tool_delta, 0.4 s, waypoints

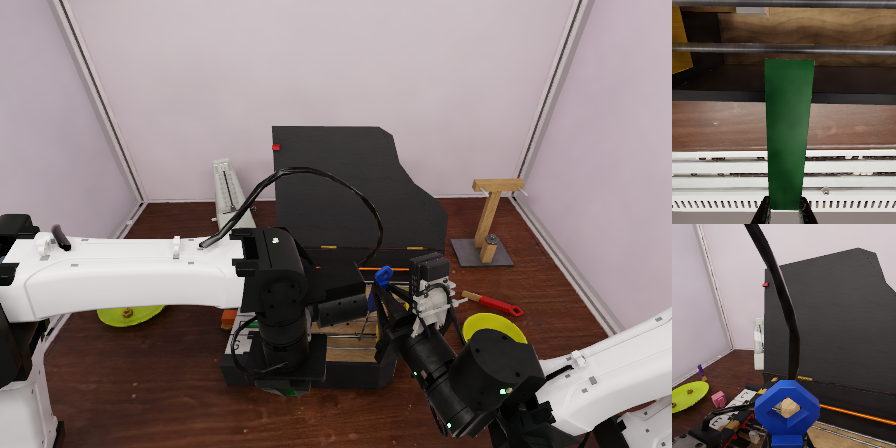R 62 389 340, -44 -9 90, 88 15 45, 14. L -67 511 258, 0 100 -3, 100 0 -4, 17. Camera 630, 0 62 78, 100 1 0

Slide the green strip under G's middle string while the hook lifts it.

R500500500500500499486 L507500502500499498483
